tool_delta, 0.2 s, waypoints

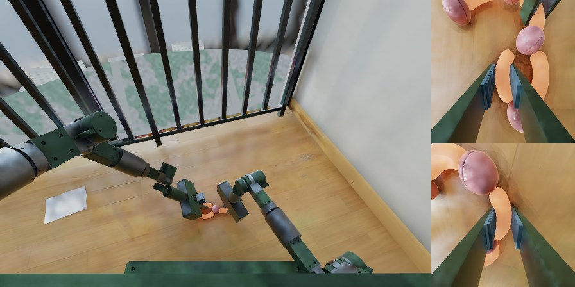R 54 902 356, -11 99 11, 52 16 -84, 20. L -51 900 375, 50 86 15, 28 0 -96, 20. Base. Camera 922, 0 77 63, 100 0 0

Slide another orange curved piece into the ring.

R499501502501500500485 L501488501503500496484
